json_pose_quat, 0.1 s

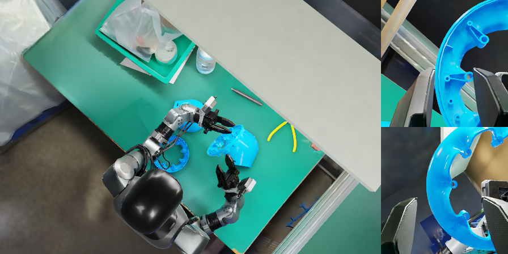R 237 -81 227, 41 70 59, 83 -3 -55, 51. L 344 -35 195, 22 -92 33, -84 -1 54, 29. Camera 153 -15 1171, 11 9 -99, 62 -79 0
{"right": {"position": [0.237, -0.081, 0.227], "rotation": [0.694, -0.449, -0.065, -0.559], "gripper": 0.051}, "left": {"position": [0.344, -0.035, 0.195], "rotation": [0.672, 0.543, -0.205, 0.459], "gripper": 0.029}}

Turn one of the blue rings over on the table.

{"right": {"position": [0.236, -0.078, 0.231], "rotation": [0.699, -0.443, -0.070, -0.557], "gripper": 0.050}, "left": {"position": [0.344, -0.037, 0.201], "rotation": [0.675, 0.536, -0.209, 0.461], "gripper": 0.000}}
